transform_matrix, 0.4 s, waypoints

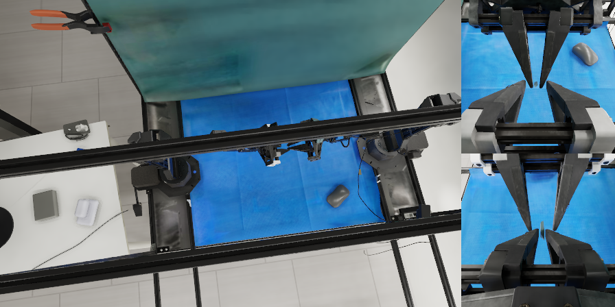R 1 -8 260, 1 85 -52, 100 0 1, 4. L 1 13 268, 0 -86 -50, -100 0 0, 26. Camera -309 268 1396, 26 -4 -96, -13 -99 0
right matrix: -0.003 1.000 0.005 0.001 0.520 -0.003 0.854 -0.008 0.854 0.005 -0.520 0.260; gripper: 0.004
left matrix: 0.002 -1.000 0.000 0.001 -0.503 -0.001 -0.865 0.013 0.865 0.002 -0.503 0.268; gripper: 0.026

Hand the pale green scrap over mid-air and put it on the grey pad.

right matrix: -0.003 1.000 0.006 0.001 0.519 -0.004 0.855 -0.008 0.855 0.006 -0.519 0.260; gripper: 0.000
left matrix: 0.008 -1.000 -0.004 0.000 -0.503 -0.001 -0.864 0.013 0.864 0.009 -0.503 0.268; gripper: 0.013
